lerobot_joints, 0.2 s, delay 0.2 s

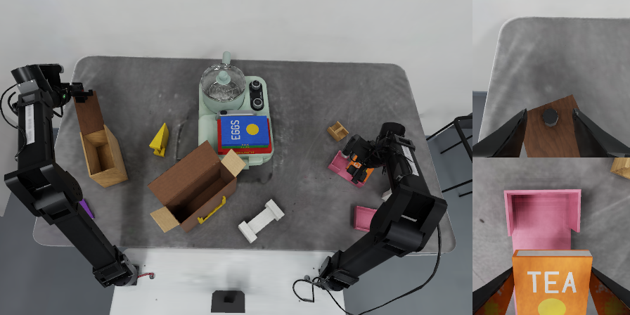R joints -23 103 73 -46 -9 -74, 358 -428 65, 19 1 -98, 79 -59 15, 60. L joints 25 120 109 -34 17 16, 541 507 178, 71 4 -70, 5 -100 0, 36. Camera 4 11 941, 39 -3 -92, 2 -100 4
{"right_j1.pos": -22.9, "right_j2.pos": 103.2, "right_j3.pos": 73.0, "right_j4.pos": -46.5, "right_j5.pos": -8.9, "right_j6.pos": -74.4, "right_grip.pos": 69, "left_j1.pos": 25.0, "left_j2.pos": 120.2, "left_j3.pos": 109.0, "left_j4.pos": -33.6, "left_j5.pos": 17.5, "left_j6.pos": 16.1, "left_grip.pos": 42}

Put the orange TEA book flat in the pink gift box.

{"right_j1.pos": -23.0, "right_j2.pos": 103.7, "right_j3.pos": 70.6, "right_j4.pos": -43.6, "right_j5.pos": -8.8, "right_j6.pos": -75.0, "right_grip.pos": 21, "left_j1.pos": 25.0, "left_j2.pos": 120.2, "left_j3.pos": 109.0, "left_j4.pos": -33.6, "left_j5.pos": 17.5, "left_j6.pos": 16.1, "left_grip.pos": 42}
